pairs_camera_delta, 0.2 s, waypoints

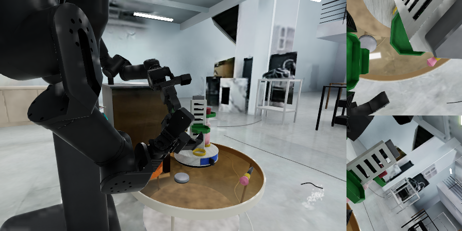R 61 30 640, 48 -32 82, 75 63 -20, 94. L 22 17 712, 36 88 -32, 10 -37 -92, 78. Camera 377, 1 -98 -21

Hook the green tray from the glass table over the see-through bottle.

R: position x=+12 y=+4 z=+9 rotation rx=-3.2 ry=-2.8 rz=-4.6 grip=-1 | L: position x=-11 y=+0 z=+31 rotation rx=+3.4 ry=+5.5 rz=-1.0 grip=-15
